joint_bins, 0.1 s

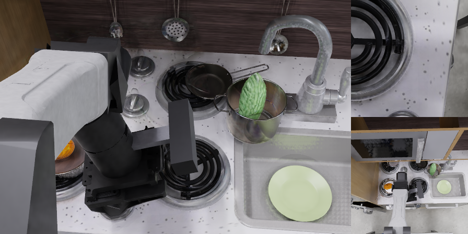R joints -1 98 64 -57 16 82, 285 -10 28, -1 -27 -96, -99 -12 5, 42. Camera -5 -118 607, 60 4 -80, 7 -100 0

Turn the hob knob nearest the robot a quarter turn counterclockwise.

128 128 128 128 128 128 144
